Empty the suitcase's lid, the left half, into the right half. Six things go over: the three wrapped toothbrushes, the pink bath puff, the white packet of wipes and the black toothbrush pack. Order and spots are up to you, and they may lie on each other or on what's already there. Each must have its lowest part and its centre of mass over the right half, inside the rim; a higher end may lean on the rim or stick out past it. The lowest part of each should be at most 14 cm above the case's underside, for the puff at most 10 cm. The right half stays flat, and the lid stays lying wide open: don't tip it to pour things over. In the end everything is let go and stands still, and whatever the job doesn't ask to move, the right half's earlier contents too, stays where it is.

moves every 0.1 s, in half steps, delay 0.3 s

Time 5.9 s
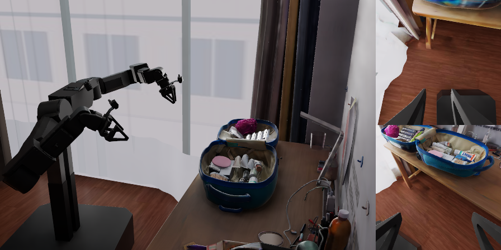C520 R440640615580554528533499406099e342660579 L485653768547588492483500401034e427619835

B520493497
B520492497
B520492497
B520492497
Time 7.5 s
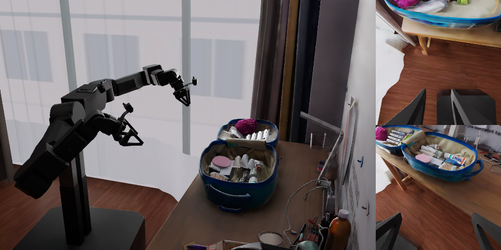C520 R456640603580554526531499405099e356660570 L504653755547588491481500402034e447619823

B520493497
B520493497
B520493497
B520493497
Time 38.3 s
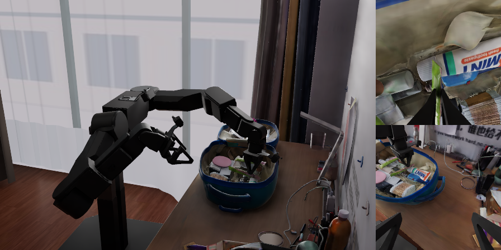C520 R502640565582554520524499403099e400660539 L567687623487599495447489416007e531619688

L496516501
L496516501
L496516501
L496516501
L496516501
L496516501
L496516501
L496516501
L496516501
L496516501
L496516501502500501533
L496516501502500501533
L496514501500500500527
L503486497497500497507
L506480498
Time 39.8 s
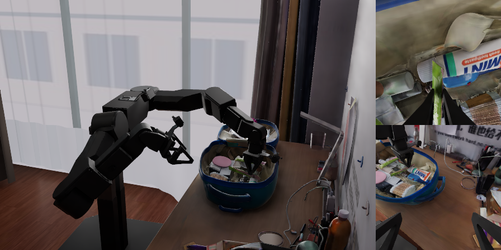C520 R502640565582554520524499403099e400660539 L567688623488599495447489416012e531619688

L504482501
L504488501
L503474503
L505456505
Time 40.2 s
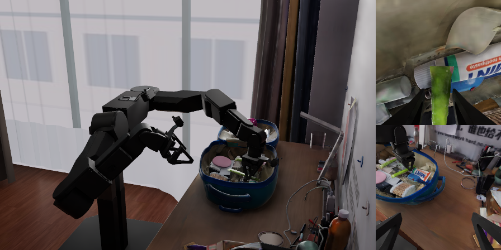C520 R502640565582554520524499403099e400660539 L566692623487599496447489416038e531621687

L509430520498496492500
L513418534495492487500
L506416563491490482500
L501420574490488478500
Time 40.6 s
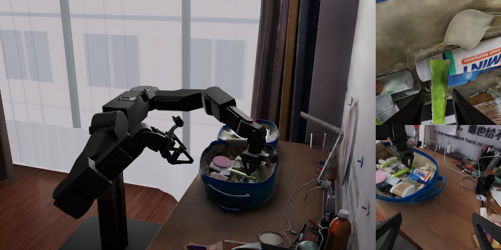C520 R502640565582554520524499403099e400660539 L566688623488599496446490416038e531619687

L488446580495494487500
L484468572496498493500
L484484566497498497500
L486492572498498499500
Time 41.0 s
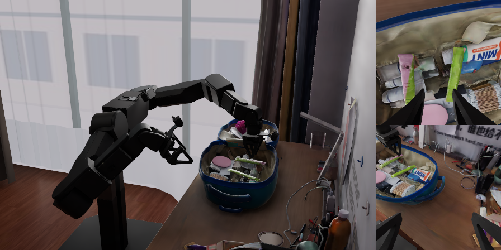C520 R502640565582554520523499403099e400660539 L570670635504600492454495411038e532607704

L491492575e501502582
L491494577499498498500e499504583
L495500576499496498500
L493504576499496498500
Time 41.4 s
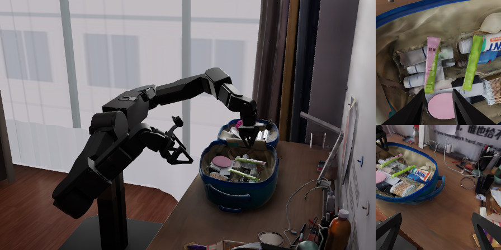C520 R502640565582554520524499403099e400660539 L569667649508599491456495410038e533603720

L496500578
L496498580499496496500
L498498579499496496500
L494502580501496498500
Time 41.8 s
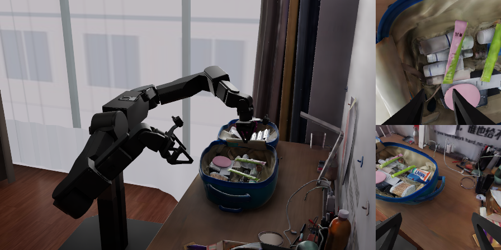C520 R502640565582554520524499403099e400660539 L568667663509599490459495409038e532603734

L497502582501494498500
L496502580
L496502580499496498500
L497504582501494498500
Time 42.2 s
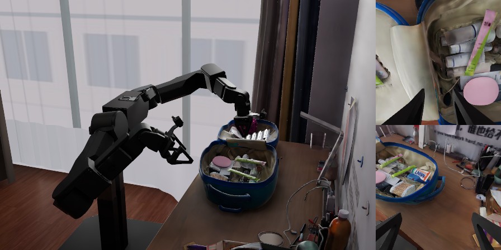C520 R502640565582554520524499403099e400660539 L568666678512599490462495408038e528603748

L497504582501494496500
L496504580
L494510580499496498500
L496518580499492496500
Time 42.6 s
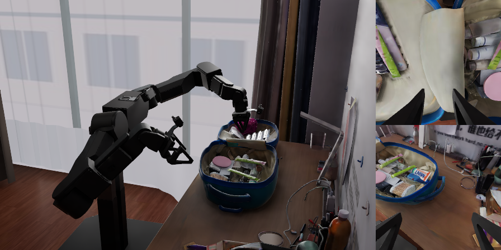C520 R502640565582554520524499403099e400660539 L568666693515598491464497407038e523604761

L496524578499494498500
L496538569499494498500
L496550563499492496500
L491556554499496498500
